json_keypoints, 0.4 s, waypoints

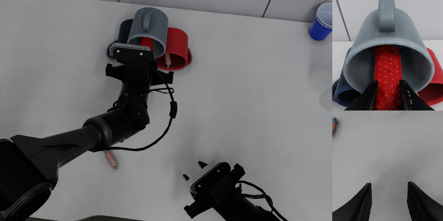R 242 -56 74, 52 55 -65, 72 -69 -1, 37. L 489 91 121, 88 0 -48, 0 -100 -1, 20. Camera 105 -9 874, 32 4 -95, 13 -99 0
{"right": {"points": [179.5, -122.5, 152.2, 221.9, -36.6, 74.5, 263.0, -76.2, 74.1]}, "left": {"points": [383.7, 90.5, 178.5, 489.0, 70.6, 121.0, 489.1, 110.6, 121.3]}}

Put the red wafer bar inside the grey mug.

{"right": {"points": [179.5, -122.5, 152.2, 221.5, -36.5, 74.3, 263.2, -76.6, 74.0]}, "left": {"points": [417.6, 89.5, 168.7, 522.1, 69.8, 110.0, 522.4, 107.2, 110.0]}}
